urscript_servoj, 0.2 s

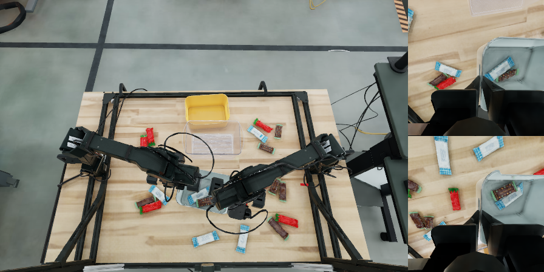R joints 22 112 103 -73 6 -55, -139 -85 150, 4 16 -99, 22 96 17, 3. L joints -15 104 91 -68 0 -92, -98 103 152, -3 -16 -99, -21 -96 17, 3. Camera -295 7 1033, 40 1 -91, -1 -100 -1
servoj([0.3905, 1.9612, 1.7979, -1.2679, 0.1007, -0.9569]) # right
rq_move(246) # right
servoj([-0.2567, 1.8226, 1.5956, -1.1849, -0.0073, -1.6138]) # left
rq_move(247) # left

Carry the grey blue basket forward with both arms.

servoj([0.3951, 1.9418, 1.7607, -1.2433, 0.0918, -1.0227]) # right
rq_move(255) # right
servoj([-0.2999, 1.8459, 1.6210, -1.1854, -0.0192, -1.7208]) # left
rq_move(255) # left
